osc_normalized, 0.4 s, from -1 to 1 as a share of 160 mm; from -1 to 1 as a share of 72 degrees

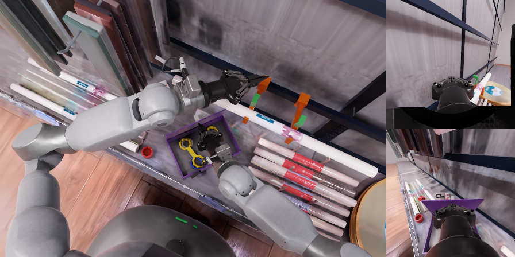R 504 121 195, 52 66 -54, 78 -62 0, 0. L 605 -18 512, 72 -67 -18, -68 -73 0, 0. Camera 181 -19 1291, 26 13 -96, 45 -89 0

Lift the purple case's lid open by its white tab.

[-0.116, -0.114, 0.009, -0.004, 0.004, 0.020, 0.28, -0.022, -0.008, -0.147, 0.000, 0.000, 0.001, 1.00]
